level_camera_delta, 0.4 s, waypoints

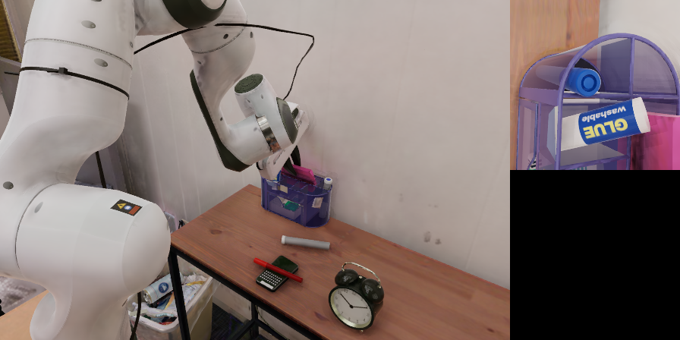R 98 519 940, 31 87 39, 54 -50 68, 17. Camera 653, -1 48 88, 100 3 0

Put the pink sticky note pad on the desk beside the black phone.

R495464493500500500495
